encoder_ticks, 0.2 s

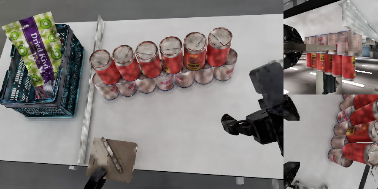R joints 46 -76 -30 -127 -78 45 -10, 362 -354 202, 48 20 -85, 39 -92 0, 84. L joints 20 29 -55 -84 108 -24 -49, 217 49 80, 86 -51 0, -1 -1 100, 12. Camera 145 -206 866, 38 16 -91, 3 -99 -16
2577,1187,1709,600,1161,2560,1934,84,2279,2381,1420,1089,3273,1770,1485,12

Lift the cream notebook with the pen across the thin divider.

2577,1187,1709,600,1161,2560,1934,85,2291,2427,1442,1072,3302,1791,1465,0
